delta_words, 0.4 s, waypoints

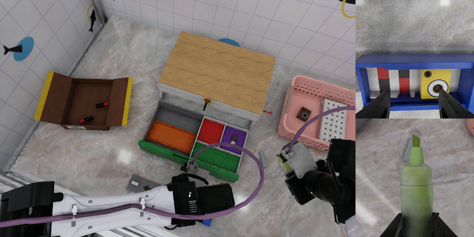R 308 626 93, -2 95 32, 87 -14 47, 24. L 27 687 31, 8 99 7, 93 -5 -36, 42. Camera 753, 0 92 38, 100 0 0

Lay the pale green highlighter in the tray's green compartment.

R left 82 up 7 away 23 tipnear 3 ccw 19 close 11 L left 76 up 23 away 58 tipaway 3 cw 10 tipright 1 close 1
